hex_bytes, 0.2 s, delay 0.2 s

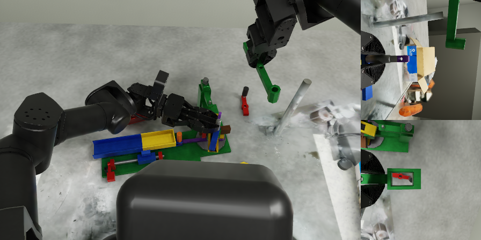R 213 540 590, 10 92 37, 97 -18 18, 16. L 101 684 479, 95 16 -28, -28 0 -96, 14. Camera 833, 0 81 59, 100 0 0

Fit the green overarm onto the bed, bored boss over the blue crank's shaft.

7DD60F8D58C47A1843FCC800800800800800800FFF
